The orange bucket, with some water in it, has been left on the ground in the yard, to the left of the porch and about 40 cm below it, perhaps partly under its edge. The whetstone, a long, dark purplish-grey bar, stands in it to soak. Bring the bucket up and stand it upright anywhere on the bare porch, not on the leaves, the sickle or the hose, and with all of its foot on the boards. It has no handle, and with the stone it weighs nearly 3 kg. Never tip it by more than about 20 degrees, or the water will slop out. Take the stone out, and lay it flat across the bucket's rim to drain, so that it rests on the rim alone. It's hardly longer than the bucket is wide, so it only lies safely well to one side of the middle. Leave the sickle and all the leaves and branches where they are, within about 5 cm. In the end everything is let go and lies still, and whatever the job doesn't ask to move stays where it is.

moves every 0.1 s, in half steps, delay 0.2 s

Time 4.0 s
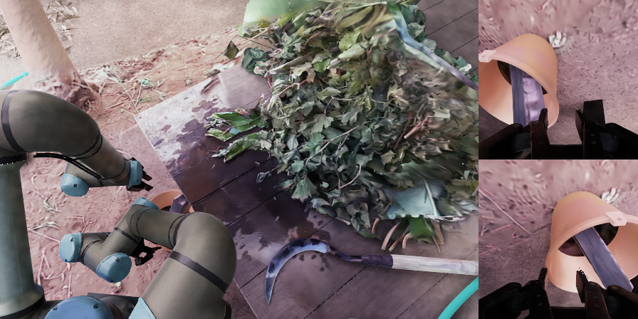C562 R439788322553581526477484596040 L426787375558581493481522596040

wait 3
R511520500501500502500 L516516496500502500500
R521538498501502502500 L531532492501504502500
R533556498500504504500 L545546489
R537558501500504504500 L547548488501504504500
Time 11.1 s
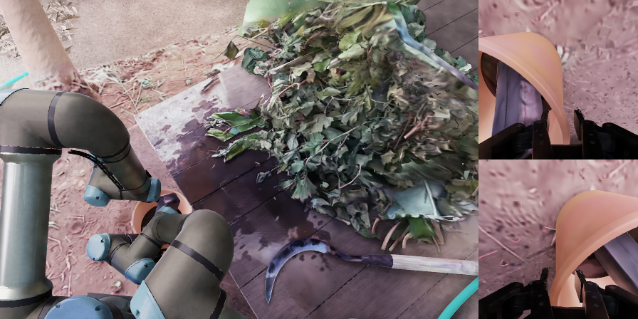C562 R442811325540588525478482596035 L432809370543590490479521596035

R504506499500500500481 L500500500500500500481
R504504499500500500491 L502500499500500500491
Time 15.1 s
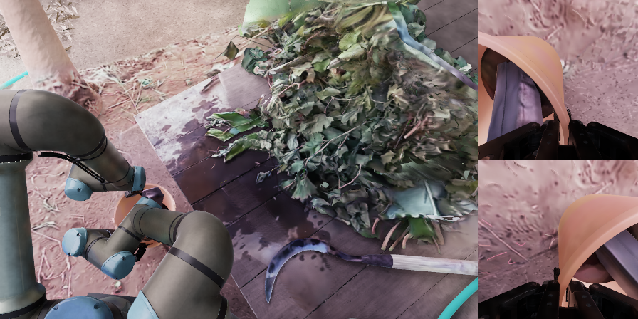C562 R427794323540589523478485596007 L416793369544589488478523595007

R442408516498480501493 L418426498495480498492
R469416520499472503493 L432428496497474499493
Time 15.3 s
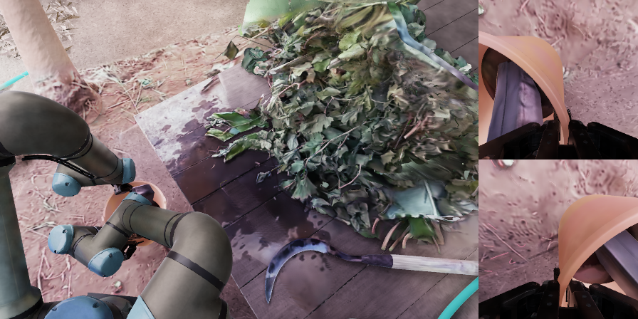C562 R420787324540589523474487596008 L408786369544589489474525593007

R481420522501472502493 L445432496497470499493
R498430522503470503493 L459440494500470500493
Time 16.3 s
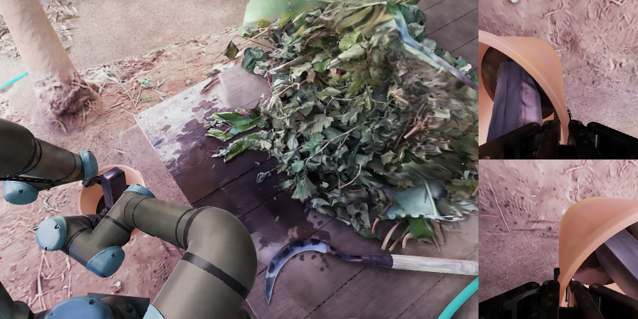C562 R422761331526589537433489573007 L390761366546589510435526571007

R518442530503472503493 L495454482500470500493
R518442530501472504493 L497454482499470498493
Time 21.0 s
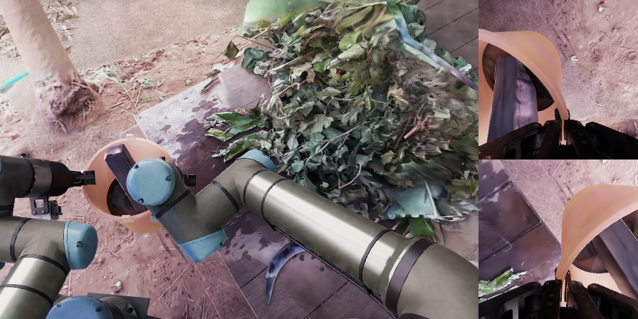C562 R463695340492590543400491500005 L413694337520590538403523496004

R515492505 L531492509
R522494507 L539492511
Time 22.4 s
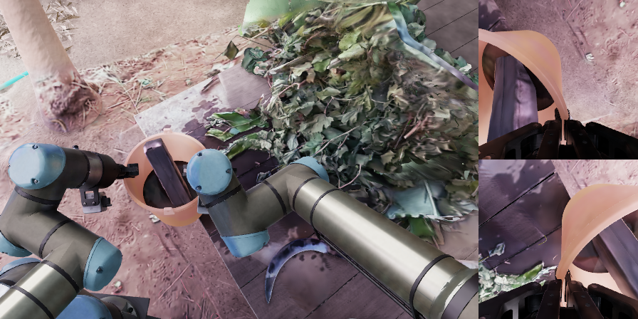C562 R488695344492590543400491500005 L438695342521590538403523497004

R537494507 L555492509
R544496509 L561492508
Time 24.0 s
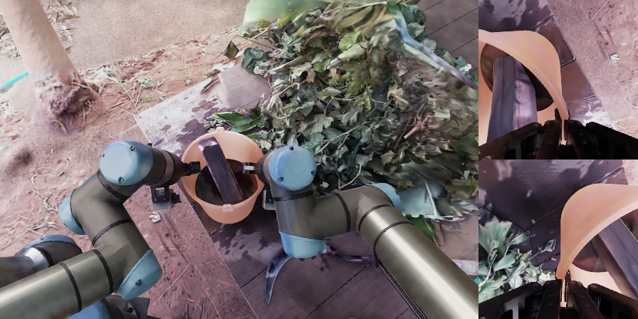C562 R523697347492590543400491501005 L473697345520590538403523497004

R507496502 L526490505
R503498501 L521490505
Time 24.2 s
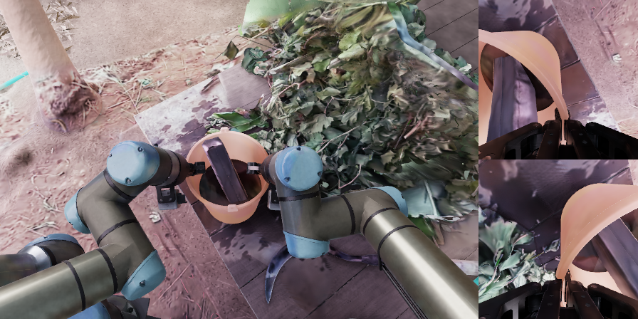C562 R525697348492590543400491501005 L475697345520590538403523497004

R496496501 L515488505
R494496500 L512490504
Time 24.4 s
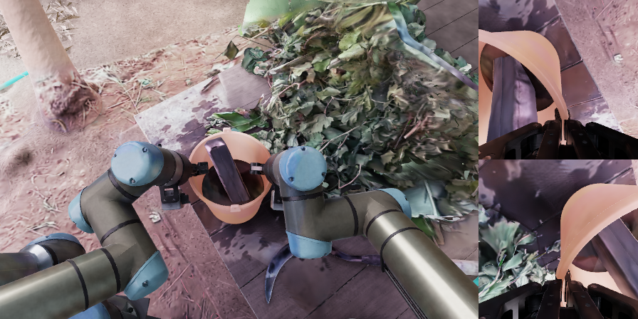C562 R526697348492590543400491501005 L476697345520590538403523497004

R491494499 L510488505
R491494499 L510488505
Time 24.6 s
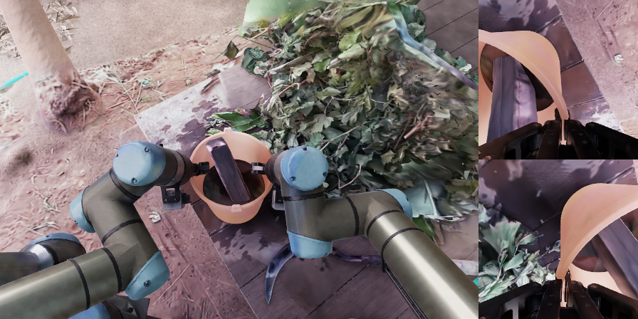C562 R527697348492590543400491501005 L476697345520590538403522497004

R491496499 L508488503
R491496499 L508488503
R491496499 L508488503
R491496499 L508488503
R491496499 L508488503
R491496499 L508488503
R491496499 L508490503
R491496499 L508490503
R491496499 L508490503
R490508502499498503495 L508502505
R488518502 L507514508500500494495
R489524504498498501495 L507518508
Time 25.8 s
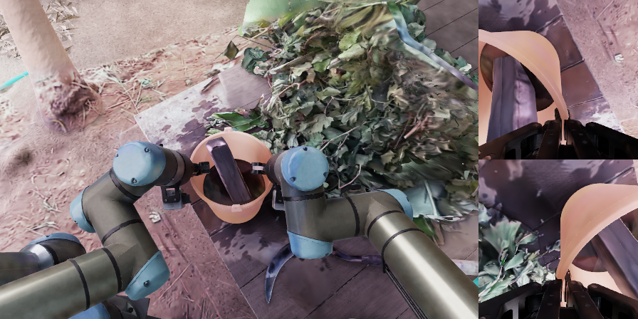C562 R527697348492590543400491501005 L477697345520590539403523497004

R488520502 L507514506
R490514502 L508508503
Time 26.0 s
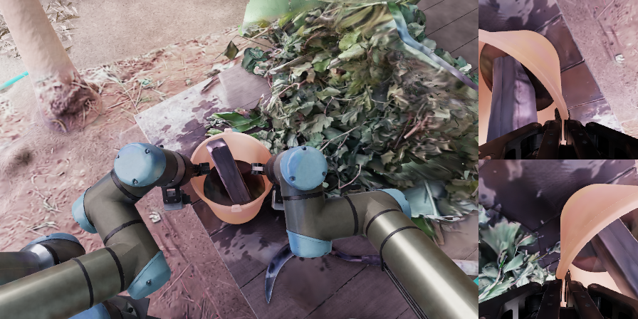C562 R527699348492590542400491501005 L477700346520590538403523496004

R489510500 L508504503
R489504500 L508498503
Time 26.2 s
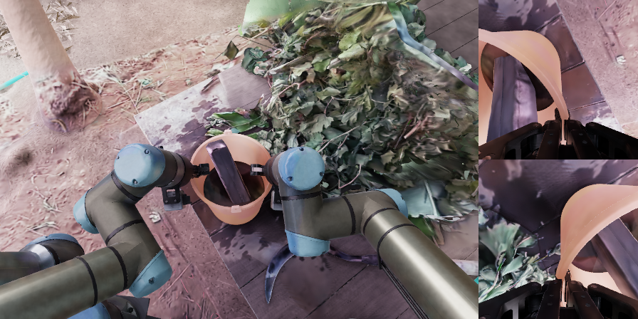C562 R526701348493591542400492501005 L476702346521590538403524496004

R489502498 L508494503
R489500498499498503540 L507494502499502498540
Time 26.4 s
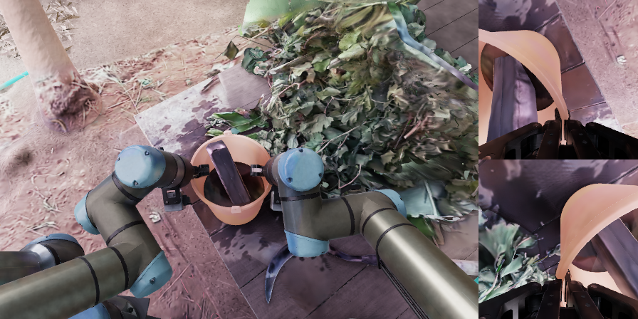C562 R527702349493590542400492501005 L477702346521590538403524496004

R490500497499498503540 L507494502499502498540
R490500495499498503540 L507494502499502498540
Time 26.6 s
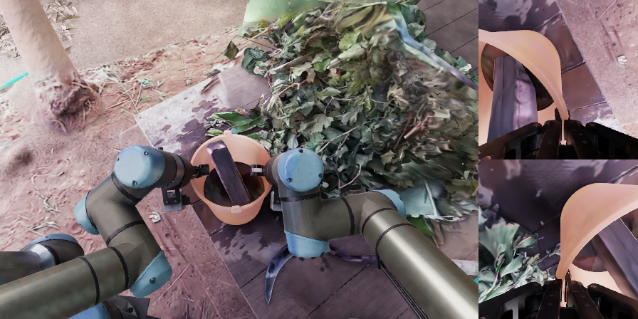C562 R527702349493590542400492501005 L477702346521590538403524496004

R497500499500500500529 L503496503500498500530
R497500499500500500515 L501496502502498499516
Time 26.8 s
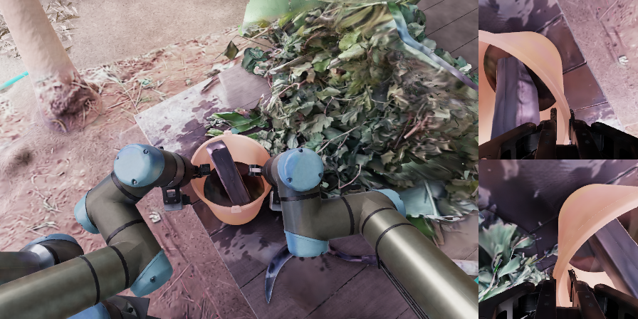C562 R526702348492591542400491500030 L477702346522590537403525497028

hold
hold
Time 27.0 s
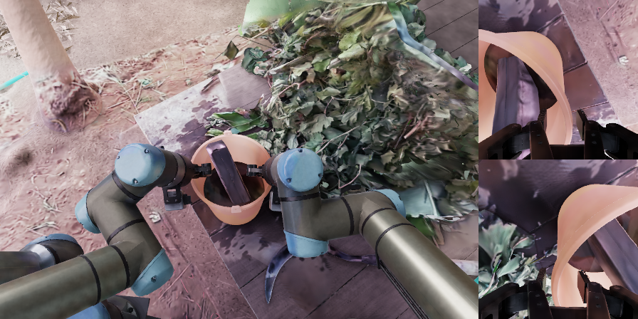C562 R525702348492591542400491500045 L478702346522590537403525497044

hold
hold
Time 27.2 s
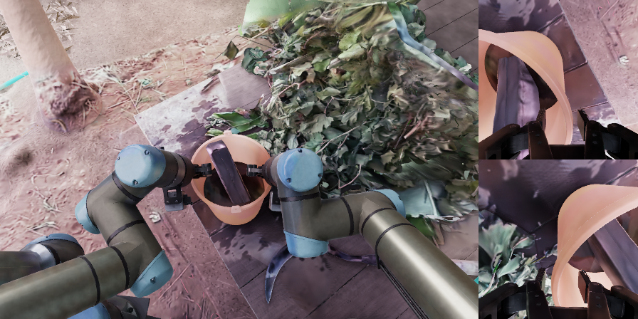C562 R525702348492591542400491500045 L478702346522590538403525497045

R502476489 L493476492
R504452477 L489452483
R510412464 L486422469
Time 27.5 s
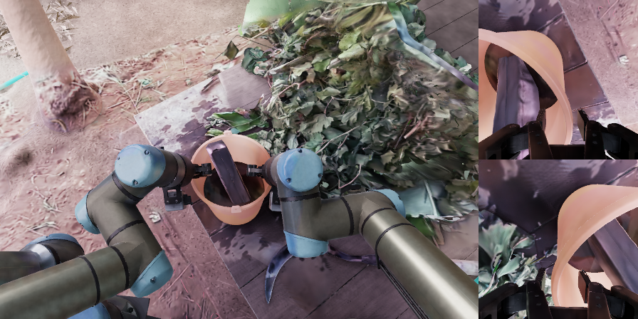C562 R525701348492591541400491500045 L477701346522590538403525497045

R516396459 L484410465
R549388483 L516406468497488503524
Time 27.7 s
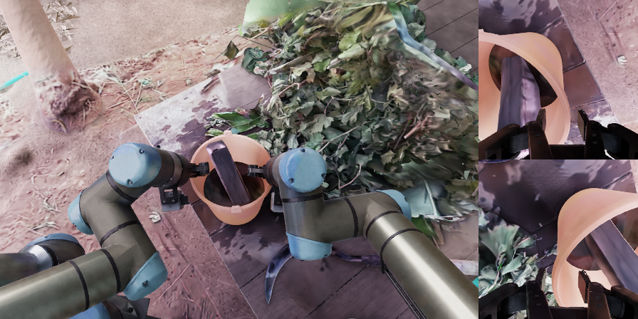C562 R526695344492591541400491500045 L476695343522590538403525497045

R580398512 L550412479495476504524
R608410542 L585446486492464507523
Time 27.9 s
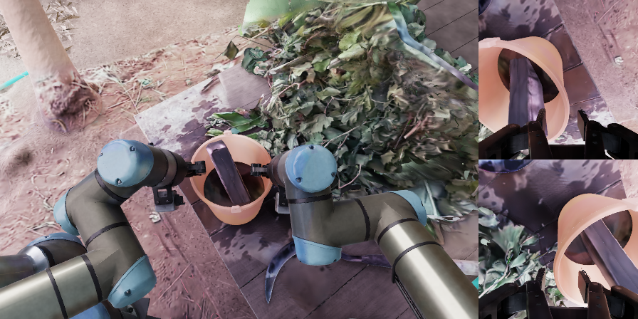C562 R529684341492591542400491500045 L475686340521590538403525495045

R616416549 L593478490492462507511
R616426556 L589526491493466509500
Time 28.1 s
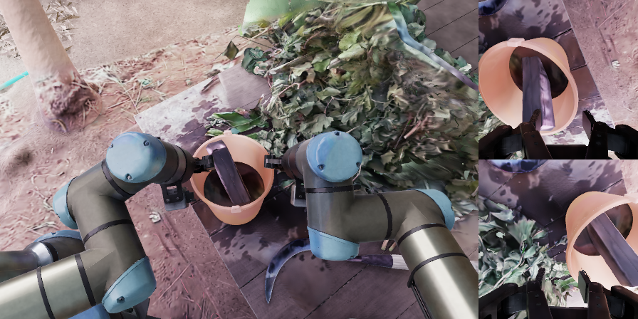C562 R538675345492591542400491500045 L482679339515591538404523484069

R611426553 L577550494496470506500
R589442543 L561564496496476506500
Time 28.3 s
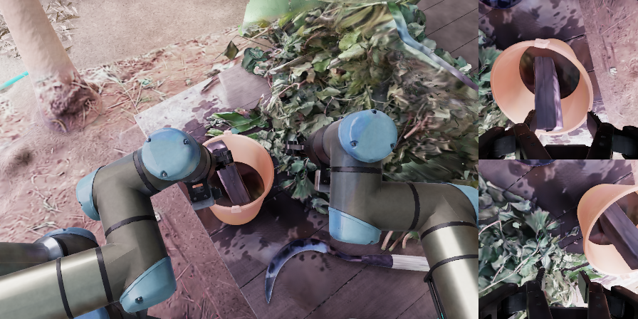C562 R549668350492591542400491500045 L491679338508593537406520472068

R572454532 L554556496497480503500
R536478516 L531532497497490503500
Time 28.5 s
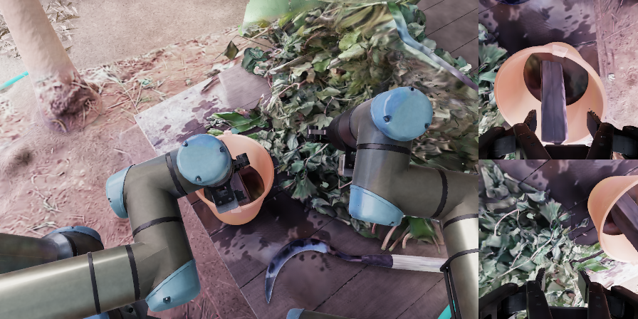C562 R558662354492590542400491500045 L497686337503593536409517463068

R516490507 L513514499
hold
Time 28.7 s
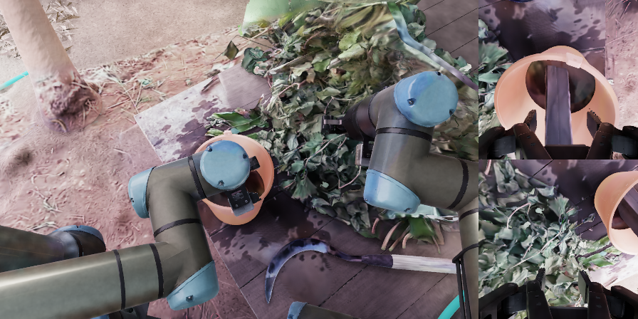C562 R562660356492590542400491500045 L500689337501594535410516460068

hold
hold
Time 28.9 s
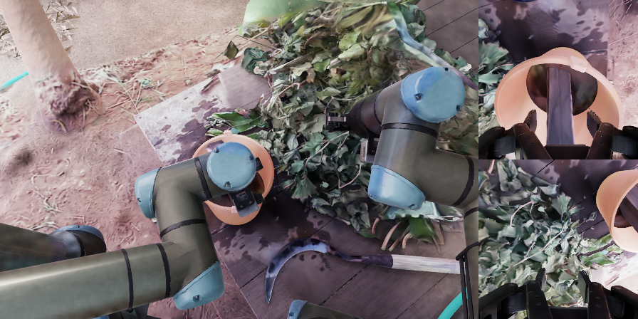C562 R563659356492590542400491500045 L501690337500594535410516459068

hold
L501522508499500498500
L502542516499502496500
L501560523
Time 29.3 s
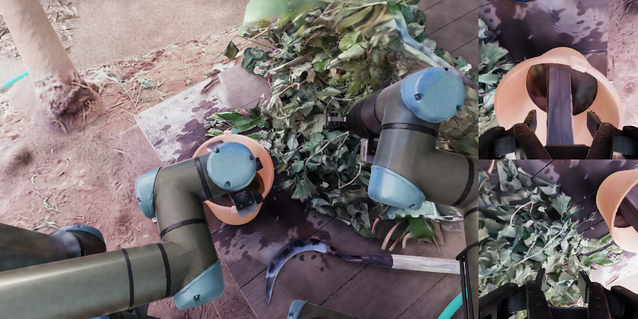C562 R563659356492590542400491500045 L501690338501594535410516459068

L501562523499504496500
L500560522
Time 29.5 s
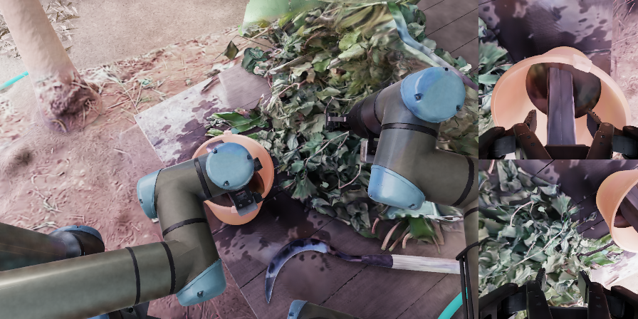C562 R563659356492591542400491500045 L501695340502594535410517460068

L499552520
L500548517
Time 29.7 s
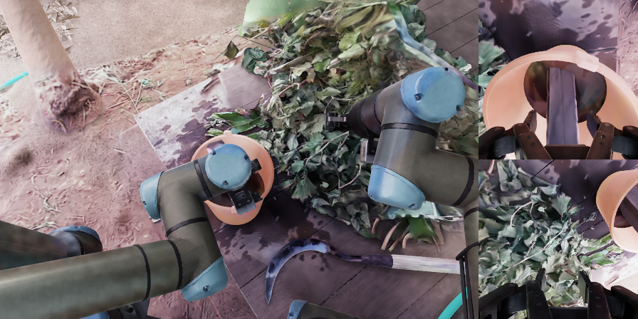C562 R563659356492591542400491500045 L501701342504594534410518461068

L500548517
L499548515
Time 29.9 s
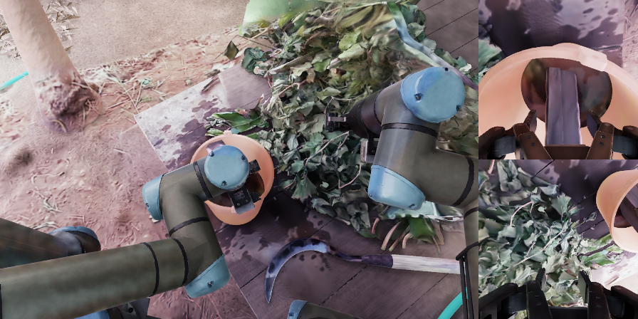C562 R563659356492591542400491500045 L502705344504594534410518461068

L499546515
L499528509501500502460
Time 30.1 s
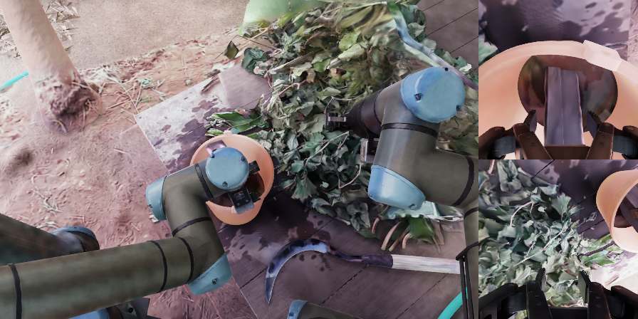C562 R563659356492591542400491500045 L502710345504594534410518461068

L500512504501500502460
L498500501500500500460
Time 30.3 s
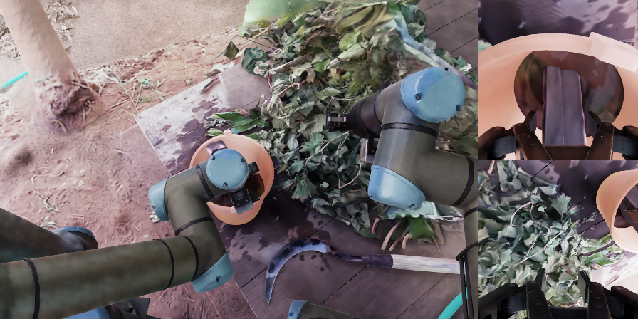C562 R563659356492591542400491500045 L502713346504594534410518461068

L500500500500500500460
L500500500500500500460
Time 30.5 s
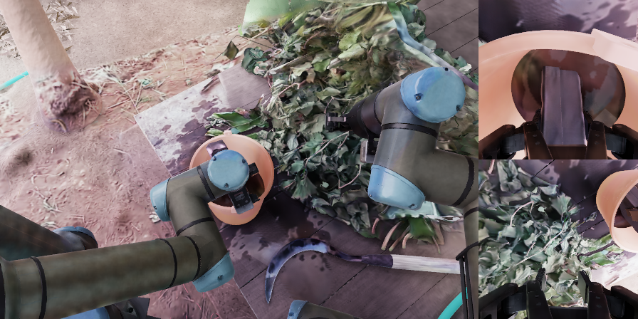C562 R563659356492591542400491500045 L502713346503594534410517461050

L500500500500498500460
L500500500500498500460
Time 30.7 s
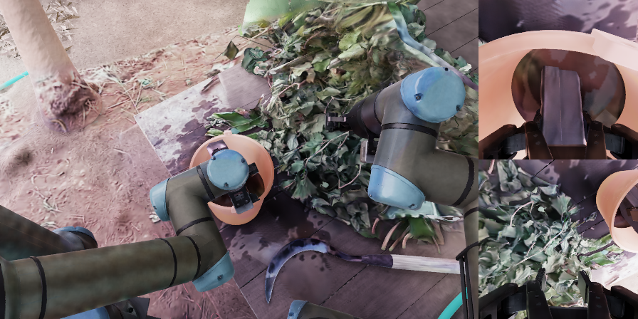C562 R563659356492591542400491500045 L502713346503594534410517461050

hold
hold
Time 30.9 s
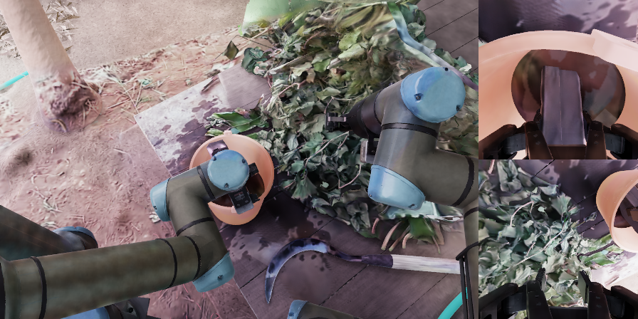C562 R563659356492591542400491500045 L502713346503594534410517461050

hold
L498478505497502499490
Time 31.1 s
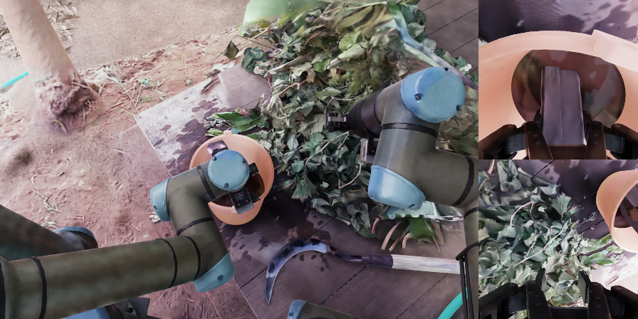C562 R563659356492591542400491500045 L502713346503594534410517460050

L497456508496502500490
L494430511493504498490
L493426509493504498490
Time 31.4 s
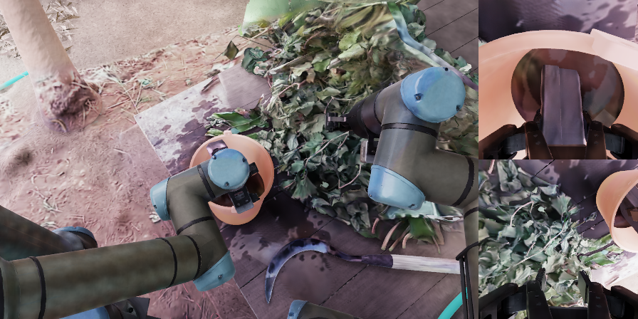C562 R563659356492591542400491500045 L501710347503594533410517461050

L495422510493504498490
L499424509493502498490
